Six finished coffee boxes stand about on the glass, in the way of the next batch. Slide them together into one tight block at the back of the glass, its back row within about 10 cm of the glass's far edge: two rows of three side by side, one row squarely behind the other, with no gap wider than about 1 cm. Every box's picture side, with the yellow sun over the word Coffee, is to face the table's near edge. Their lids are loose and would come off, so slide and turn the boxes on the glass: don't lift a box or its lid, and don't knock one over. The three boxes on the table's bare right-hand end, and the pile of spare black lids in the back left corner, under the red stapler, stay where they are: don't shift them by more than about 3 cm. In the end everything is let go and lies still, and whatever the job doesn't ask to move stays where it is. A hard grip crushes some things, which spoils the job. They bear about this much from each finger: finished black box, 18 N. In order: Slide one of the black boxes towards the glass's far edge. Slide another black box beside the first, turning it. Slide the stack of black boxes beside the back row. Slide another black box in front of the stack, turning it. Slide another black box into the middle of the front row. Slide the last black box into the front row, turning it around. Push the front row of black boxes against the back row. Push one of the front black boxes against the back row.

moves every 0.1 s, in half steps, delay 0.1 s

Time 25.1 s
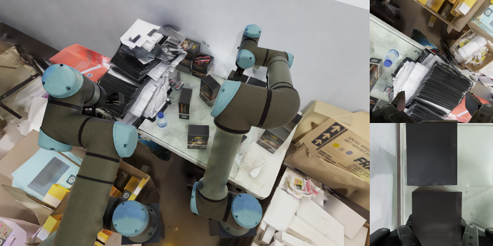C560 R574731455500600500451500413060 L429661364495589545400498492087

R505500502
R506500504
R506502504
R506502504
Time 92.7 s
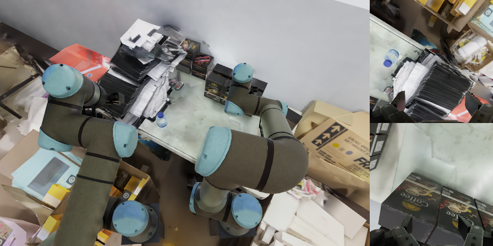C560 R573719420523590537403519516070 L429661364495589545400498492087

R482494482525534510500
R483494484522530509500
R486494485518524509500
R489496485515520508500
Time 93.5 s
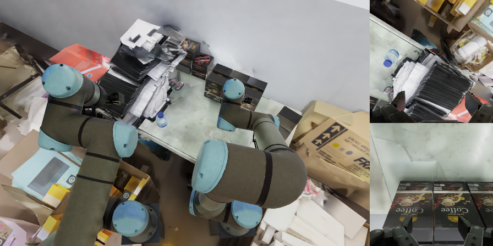C560 R568718414528582550413501548070 L429661364495589545400498492087

hold
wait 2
R501514506
R507554519
R512608530
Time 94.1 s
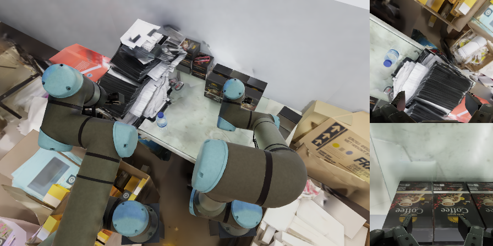C560 R568719415528582550413500549070 L429661364495589545400498492087

R513650527
R510660517
R507642506
R504598498
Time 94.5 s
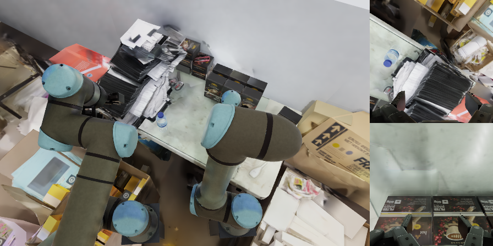C560 R570740420528582550413500549070 L429661364495589545400498492087

R500548496
R500514496
R501504497
hold
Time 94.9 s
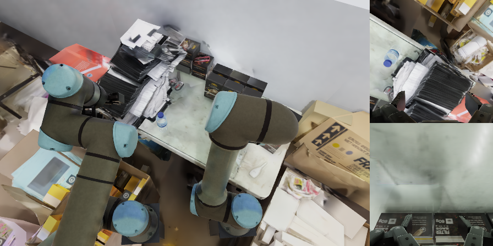C560 R570752420528582550413500549070 L429661364495589545400498492087

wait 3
R503506507500500500518
R507510514500500500518
R510510522500500500517
R511508519
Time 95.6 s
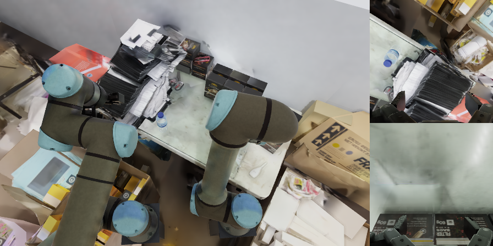C560 R571754421528582550413500549086 L429661364495589545400498492087

R510506517
R509506514
R506504513
R506502513
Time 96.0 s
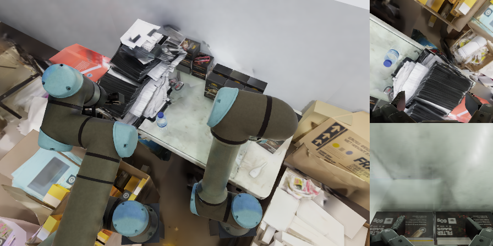C560 R573755424528582550413500549088 L429661364495589545400498492087

R506500513
R506500513
R505500511
R505500511
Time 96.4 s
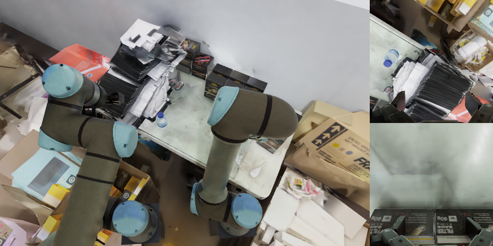C560 R574755425528582550413500549088 L429661364495589545400498492087

R506500508
R506500508
R503500507
R503500507
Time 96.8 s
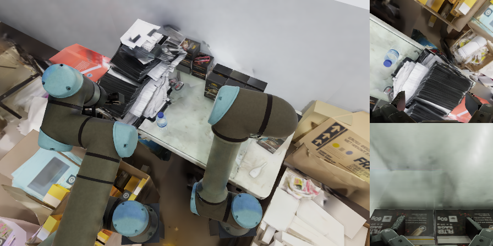C560 R575755427528582550413500549088 L429661364495589545400498492087

R503500505
R503500507
R503500507
R503500505
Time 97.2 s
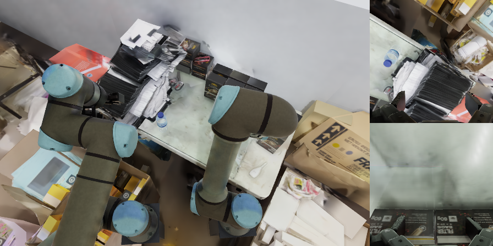C560 R575755428528582550413500549088 L429661364495589545400498492087

R503500505
R503500505
R503500507
R503498505
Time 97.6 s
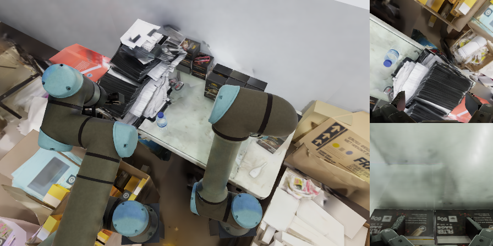C560 R576755429528582550413500549088 L429661364495589545400498492087

R503498507
R503500505
R503500505
R501500502
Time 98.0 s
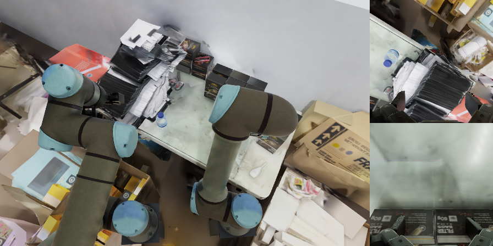C560 R576755430528582550413500549088 L429661364495589545400498492087

hold
hold
hold
R491478482500500500476
R480458463500500500476
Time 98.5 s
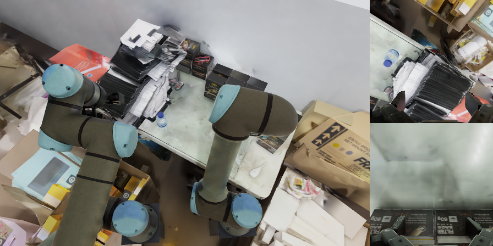C560 R576755430528582550413500549087 L429661364495589545400498492087

R470444446502500499477
R468444447502500499493
R481466465
R491484486
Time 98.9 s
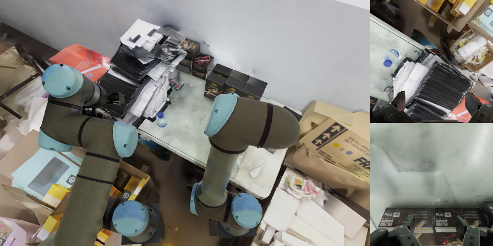C560 R571746421528582550413500548064 L429661364495589545400498492087

hold
hold
R484504512
R438514543498502501500
R379528577
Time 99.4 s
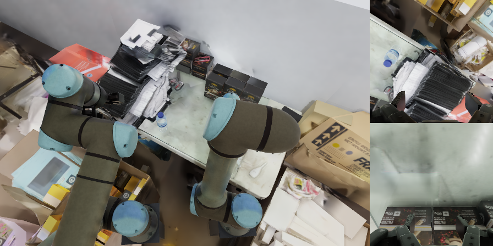C560 R569745422528582550413500549064 L429661364495589545400498492087

R334538592
R326540581
R367528552
R435514522
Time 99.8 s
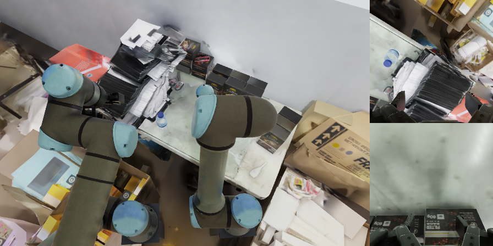C560 R542751437528582550413500549064 L429661364495589545400498492087

R485504505
hold
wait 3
R503504507
R508508512
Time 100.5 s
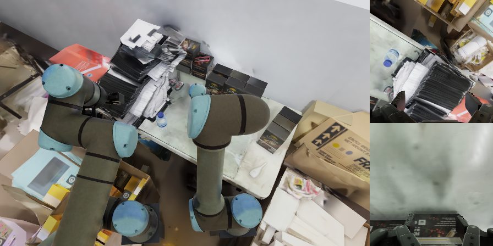C560 R537753438528582549413500549064 L429661364495589545400498492087

R510510517
R507510514
R507510514
R504508509
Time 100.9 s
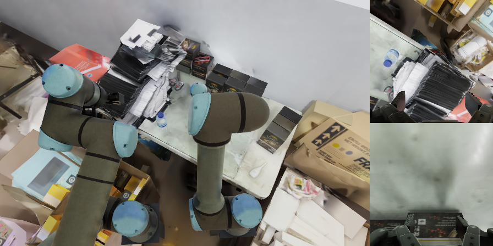C560 R538754441528582549413500549064 L429661364495589545400498492087

R505504511
R502500510
R505500511
R504500509
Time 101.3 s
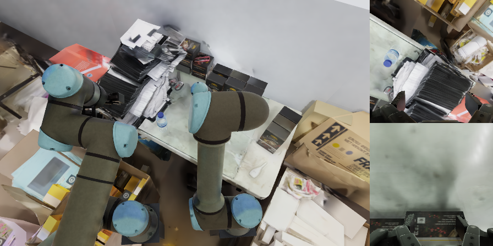C560 R539755443528582550413500549064 L429661364495589545400498492087

R504502509
R503500507
R503502507
R503500507
